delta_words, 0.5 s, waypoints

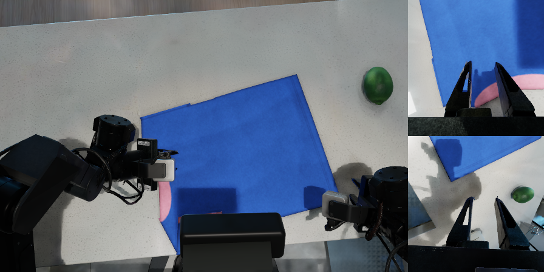R 302 869 112, -9 87 49, 7 -49 87, 29. L -66 935 183, 69 69 22, -1 32 -95, 29. Camera 1014, 0 97 25, 100 0 0

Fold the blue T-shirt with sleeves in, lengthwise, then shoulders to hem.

R right 41 up 27 away 45 tipaway 2 cw 11 tipleft 14 open 1 L right 59 down 26 away 150 tipnear 9 ccw 23 tipleft 22 open 1
